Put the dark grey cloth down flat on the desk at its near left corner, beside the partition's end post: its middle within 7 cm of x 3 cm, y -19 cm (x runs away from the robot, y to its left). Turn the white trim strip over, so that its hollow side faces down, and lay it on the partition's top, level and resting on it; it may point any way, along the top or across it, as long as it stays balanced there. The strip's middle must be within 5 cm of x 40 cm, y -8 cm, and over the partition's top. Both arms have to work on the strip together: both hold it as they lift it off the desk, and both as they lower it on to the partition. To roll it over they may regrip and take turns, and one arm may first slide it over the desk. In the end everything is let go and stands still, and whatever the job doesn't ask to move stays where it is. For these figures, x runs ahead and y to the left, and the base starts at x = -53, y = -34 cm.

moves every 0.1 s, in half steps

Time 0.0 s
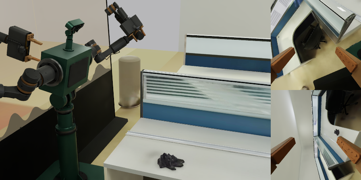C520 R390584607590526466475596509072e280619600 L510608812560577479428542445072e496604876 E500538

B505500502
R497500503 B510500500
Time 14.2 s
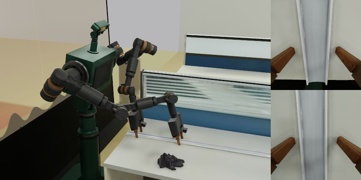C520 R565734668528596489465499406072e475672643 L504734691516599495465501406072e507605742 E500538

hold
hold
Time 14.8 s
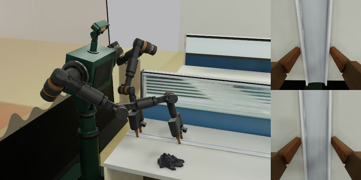C520 R565734670528596490466500406049e475671644 L504734691516599495465501406049e507605742 E500538

R501500502500500500460 L498500501500500500460
R500500500500500500460 L500500500500500500460
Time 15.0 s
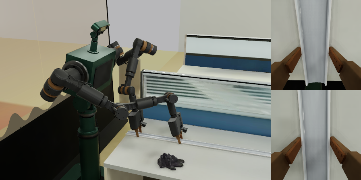C520 R565734670528596490466500406046e475671644 L504734691517598495465501406046e507605742 E500538

R500500500500500500460 L500502500500500500460
R500492500500500500460 L500492500500500500460
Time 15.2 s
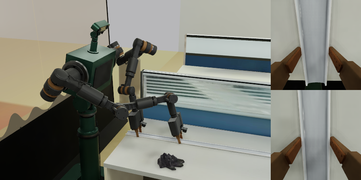C520 R565734670528596490466500406046e475671644 L504734691517598495465501406046e507605742 E500538

R500482500 L500482500
R500464500 L500466500
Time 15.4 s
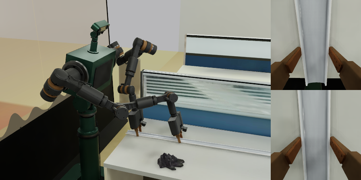C520 R565733670527596490466500406046e475671644 L504733691517598495466501406046e507604743 E500538

R500450500 L502452499
R504430499 L504432499
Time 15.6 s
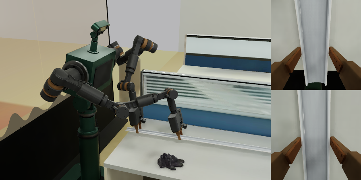C520 R565726670527596490466499406046e476669643 L504726691517599495465501406046e508600745 E500538

R506416498 L504416499
R508410499 L506410498
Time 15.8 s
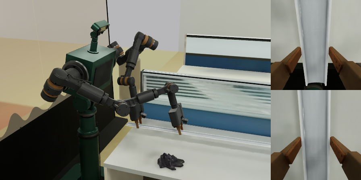C520 R565720669527596489465500406046e477667643 L504719691517598495465502406046e509596748 E500538

R508410499 L506412498
R506434500 L506436498
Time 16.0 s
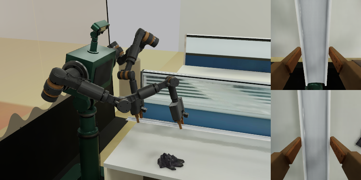C520 R566710670527596489465500406046e479662643 L505710691517598495465502406046e511592752 E500538

R506458500 L504460499
R502480499 L502480499
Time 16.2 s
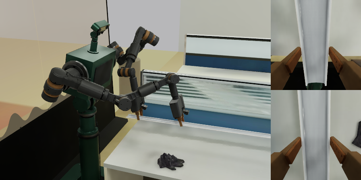C520 R566705669527596489465499406046e480659643 L505705691517598495465502406046e511590754 E500538

R502492499 L501494497
hold
